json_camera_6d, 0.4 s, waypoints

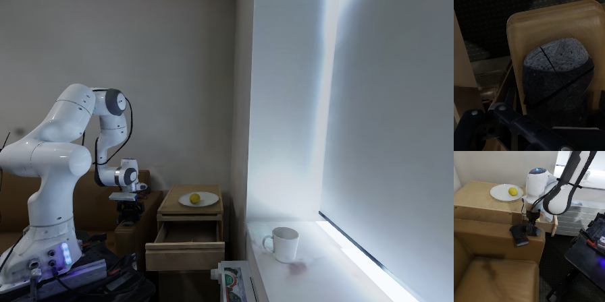R -532 384 1247, -2 99 11, -99 -3 13, 89. Camera 732, 2 -99 -13
{"arm": {"position": [-0.532, 0.384, 1.247], "rotation": [-0.130, 0.109, -0.986, -0.991, -0.032, 0.127], "gripper": 0.089}}

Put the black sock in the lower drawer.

{"arm": {"position": [-0.529, 0.388, 1.251], "rotation": [-0.116, 0.124, -0.985, -0.993, -0.033, 0.113], "gripper": 0.089}}
